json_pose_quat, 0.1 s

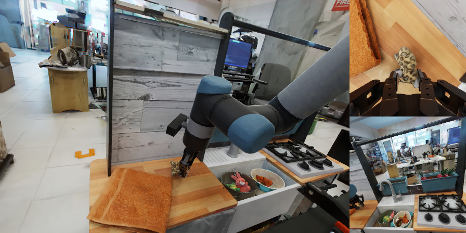R 652 236 155, 18 0 -98, 69 -71 12, 30. Camera 268 480 504, 84 -39 -37, -36 -92 15
{"arm": {"position": [0.652, 0.236, 0.155], "rotation": [0.034, 0.921, 0.379, 0.081], "gripper": 0.030}}

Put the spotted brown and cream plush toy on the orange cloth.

{"arm": {"position": [0.651, 0.236, 0.155], "gripper": 0.048}}
